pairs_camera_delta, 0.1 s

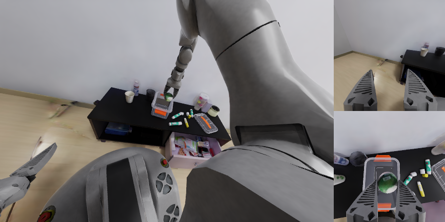R 18 -125 766, -25 55 80, 95 29 10, 70. L -475 140 315, -52 -38 77, 85 -13 51, 119. Base. Head -31 47. Camera 873, 28 -70 -66

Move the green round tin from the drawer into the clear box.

R: position x=-6 y=-2 z=+6 rotation rx=-0.4 ry=+0.3 rz=-0.4 grip=-41 | L: position x=+0 y=+0 z=+0 | base forward=+0 left=+0 turn_left=+0.0 | head pan=+0.1 tilt=-0.1
